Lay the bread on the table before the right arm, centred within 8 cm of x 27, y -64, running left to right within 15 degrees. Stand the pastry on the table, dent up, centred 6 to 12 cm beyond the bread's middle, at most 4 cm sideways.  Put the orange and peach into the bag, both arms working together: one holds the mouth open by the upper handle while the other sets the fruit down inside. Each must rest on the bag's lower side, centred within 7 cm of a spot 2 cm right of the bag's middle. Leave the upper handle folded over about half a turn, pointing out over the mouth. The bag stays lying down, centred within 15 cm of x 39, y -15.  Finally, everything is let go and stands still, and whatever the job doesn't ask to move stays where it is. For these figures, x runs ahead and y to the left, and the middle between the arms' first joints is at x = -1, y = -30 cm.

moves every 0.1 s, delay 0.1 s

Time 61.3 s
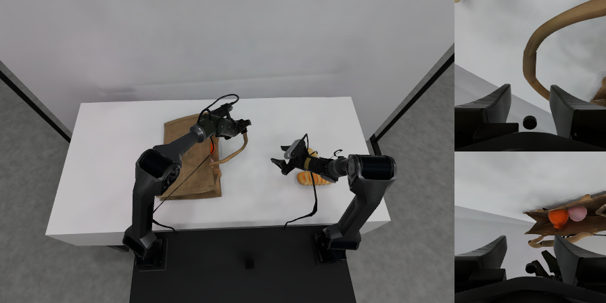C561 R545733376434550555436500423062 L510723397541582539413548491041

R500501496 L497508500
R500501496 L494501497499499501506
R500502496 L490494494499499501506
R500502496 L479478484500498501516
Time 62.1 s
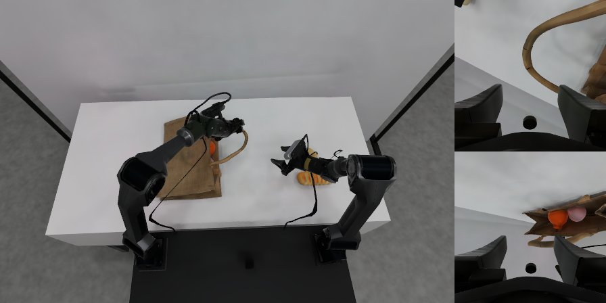C561 R545733376434551555436499424062 L499708387540581543413548491060

R500500498 L447467461509493502500
R500500498 L452469466509493501500
R500500498 L456471470509494500500
R500501498 L467481478506495500500
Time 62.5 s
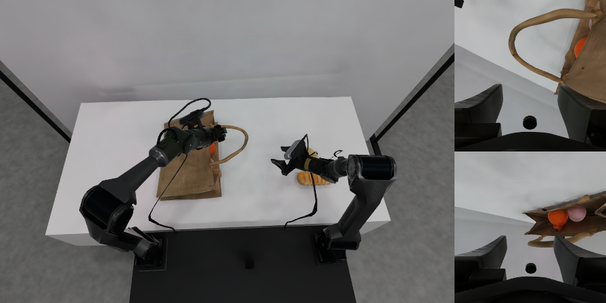C561 R545733376434551555436499424062 L484695374537576554413548491060

R500501498 L476489485504497501500
R500501498 L486499492501498502500
R500501498 L491505496
L495507498
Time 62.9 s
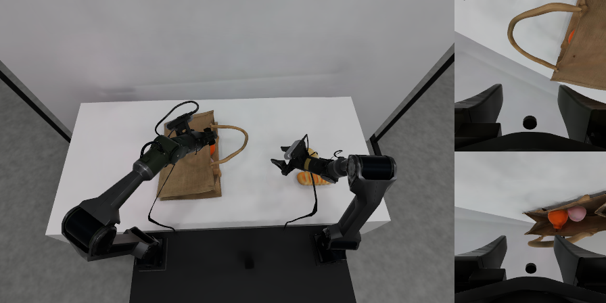C561 R545733376434551555435499424062 L479690370536573558413549492060

L496507499
L496507499
L496507499
L496507500
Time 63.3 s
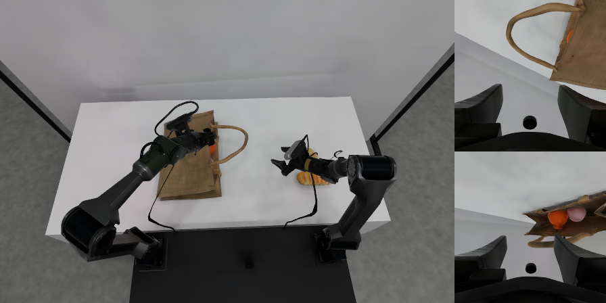C561 R545733375434551555435498424062 L479690370536573558413549492060

L496507500
L496506499
L496507499
L496507499
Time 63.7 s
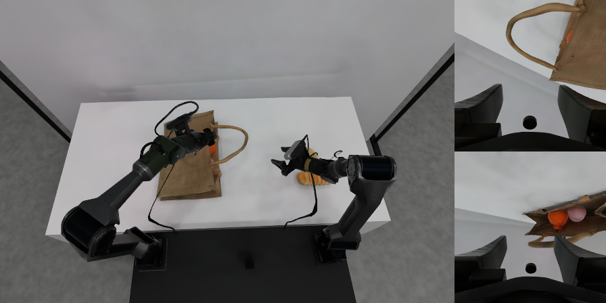C561 R545733375434551555435498424062 L479690370536573558413549492060

L496506500
L496506500
L496506499
L497506499
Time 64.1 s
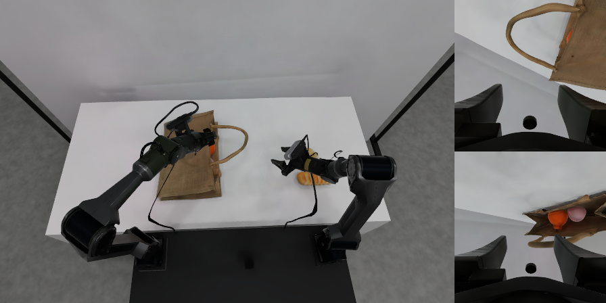C561 R545733375434551555435498424062 L479690370536573558413549492060

L497506499
L496506499
L496506500
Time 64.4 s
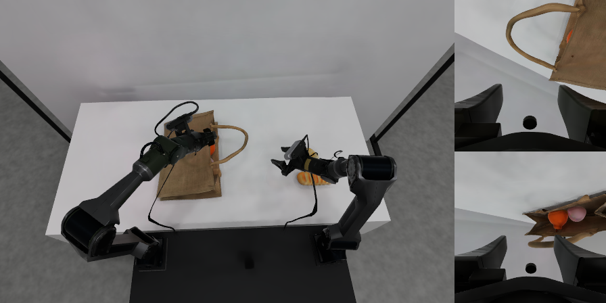C561 R545733375434551555435498424062 L479690370536573558413549492060

L496506500
L496506500
L497506499
L497506499
L497506499
L496506500
L496506500
L496506500
L496506500
L496506500
L497506499
L497506499
L497506499
L496506500
L496506500
L496506500
L497506499
done
